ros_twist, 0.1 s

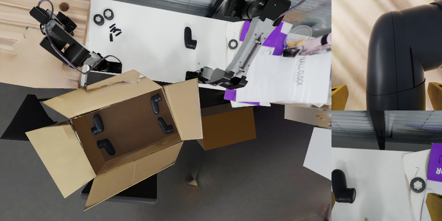R 274 -355 288, 45 1 -89, 0 -100 -1, 94. L 180 547 22, 30 34 -89, 76 -66 0, 83. Camera -115 -35 942, -13 -7 -99, 11 -99 6

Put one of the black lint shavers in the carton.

right_twist: {linear: {x: 0.000, y: 0.000, z: 0.000}, angular: {x: 0.00, y: 0.00, z: 0.00}}
right_gripper: {position: 0.094}
left_twist: {linear: {x: 0.000, y: 0.000, z: 0.000}, angular: {x: 0.00, y: 0.00, z: 0.00}}
left_gripper: {position: 0.082}
